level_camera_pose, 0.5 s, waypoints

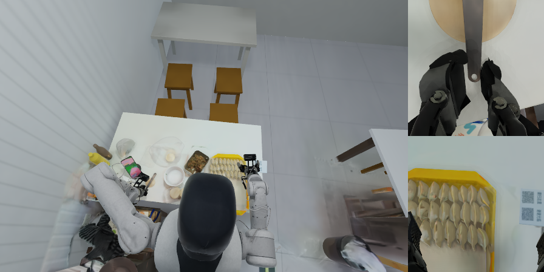R 301 1146 402, -1 58 81, 100 -3 3, 120. L -391 1350 263, 15 94 31, 91 0 -42, 12. Camera 1364, 2 89 46, 100 -2 0
R575787350499558581600497503120 L402837316515594531591500458012

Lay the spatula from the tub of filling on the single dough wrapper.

L402838316515594531591500458026
